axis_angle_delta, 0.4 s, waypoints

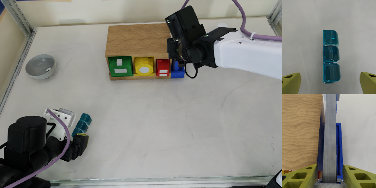R 439 -95 147, 74 1 -67, 1 -100 -1, 28. L 184 250 62, 67 -19 -71, -32 -94 -5, 70. Camera -41 14 619, 54 4 -84, -1 -100 -5

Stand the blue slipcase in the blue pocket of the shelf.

right position: -0.3 -0.1 -0.9; rotation: 0.41 0.89 0.19 2.8; gripper: 0.0
left position: 0.0 0.0 0.0; gripper: 7.1
